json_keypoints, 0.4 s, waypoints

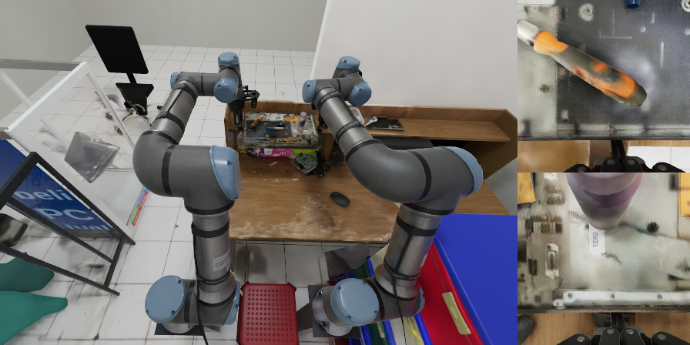R 689 -270 259, -1 10 -100, 100 1 -1, 0. L 688 100 259, 0 -10 -99, -100 -2 0, 0. Camera -102 27 920, 62 -2 -78, 1 -100 3
{"right": {"points": [689.3, -281.3, 378.4, 678.6, -269.8, 259.0, 698.6, -269.7, 258.9]}, "left": {"points": [687.6, 112.1, 377.9, 677.9, 99.4, 258.6, 698.3, 99.7, 258.6]}}

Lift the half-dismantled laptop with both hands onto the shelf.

{"right": {"points": [711.4, -277.8, 373.9, 700.8, -265.1, 254.6, 720.8, -265.1, 254.5]}, "left": {"points": [709.3, 108.9, 374.6, 699.7, 95.6, 255.3, 719.8, 95.6, 255.4]}}
